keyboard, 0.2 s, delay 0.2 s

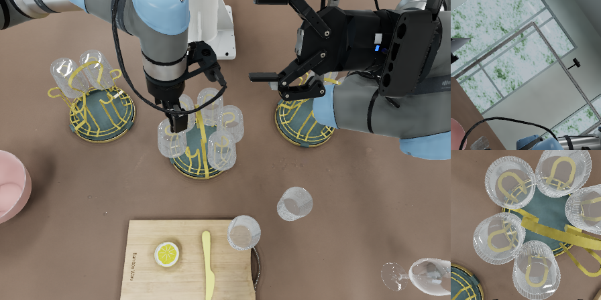R -95 585 344, -9 100 -2, 49 3 -87, 79. L 50 273 272, -100 1 -5, -3 -82 57, 88. Camera 815, 6 91 41, 100 -7 0

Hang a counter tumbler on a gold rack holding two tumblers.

R> a2 f1 s2 x1 L> x1
